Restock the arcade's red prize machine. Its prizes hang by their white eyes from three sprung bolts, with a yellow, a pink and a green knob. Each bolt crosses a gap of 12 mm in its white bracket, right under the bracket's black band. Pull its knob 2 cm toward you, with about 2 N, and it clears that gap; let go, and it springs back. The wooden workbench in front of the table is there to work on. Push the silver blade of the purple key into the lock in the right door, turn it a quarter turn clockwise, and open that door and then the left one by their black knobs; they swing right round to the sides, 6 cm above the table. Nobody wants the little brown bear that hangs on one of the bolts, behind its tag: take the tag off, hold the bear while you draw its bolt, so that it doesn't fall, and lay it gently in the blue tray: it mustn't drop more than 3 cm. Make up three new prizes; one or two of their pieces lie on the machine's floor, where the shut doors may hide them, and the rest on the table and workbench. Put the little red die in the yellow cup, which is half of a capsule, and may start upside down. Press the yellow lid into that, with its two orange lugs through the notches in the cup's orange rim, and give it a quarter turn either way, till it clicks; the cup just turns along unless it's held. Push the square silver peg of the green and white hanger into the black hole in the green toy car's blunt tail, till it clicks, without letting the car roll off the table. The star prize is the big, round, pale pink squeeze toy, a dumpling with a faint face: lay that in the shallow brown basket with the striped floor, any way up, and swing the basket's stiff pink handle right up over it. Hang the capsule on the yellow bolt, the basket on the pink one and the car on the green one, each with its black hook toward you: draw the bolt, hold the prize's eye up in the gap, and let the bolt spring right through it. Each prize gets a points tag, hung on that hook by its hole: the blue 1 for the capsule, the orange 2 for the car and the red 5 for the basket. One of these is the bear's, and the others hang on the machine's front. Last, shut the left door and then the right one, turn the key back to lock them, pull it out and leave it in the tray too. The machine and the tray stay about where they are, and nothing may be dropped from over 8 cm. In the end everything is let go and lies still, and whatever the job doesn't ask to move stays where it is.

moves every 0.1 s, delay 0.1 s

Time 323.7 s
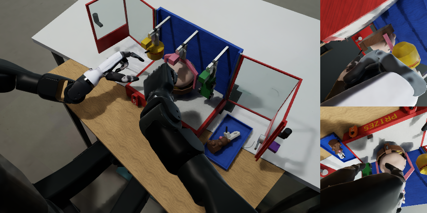C557 R506653366537588531451490586042e529620272 L484670401593501464531445578052e377662389

R514515482497506505500 L503507491509502503500
R517513482498507504500 L504506491510501503500
R519514478498508505500e501518476 L506504488516502504500
R514510483499506504500e500518481 L505503490510502503500e503507495
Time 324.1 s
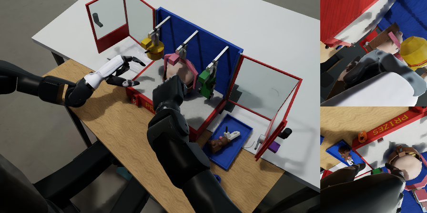C557 R512658360533591526460489591042e530625265 L485673396592513462536434566052e377663388

R516517480497507505500 L506500490511502502500e503508494
R518518476497508506500 L506502488515502503500
R514512482498506504500 L505506490509501503500
R516512481498507503500e498515480 L506504490510502503500
